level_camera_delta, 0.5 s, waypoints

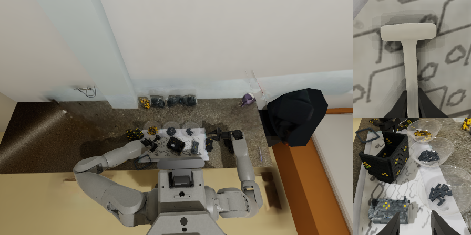R 264 1267 446, -91 40 12, 13 0 99, 31. L -194 1446 409, 17 97 19, 73 1 -69, 11. Camera 1465, 0 90 43, 100 0 0

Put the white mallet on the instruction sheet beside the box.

R500500500500500500501 L500501499500500500516
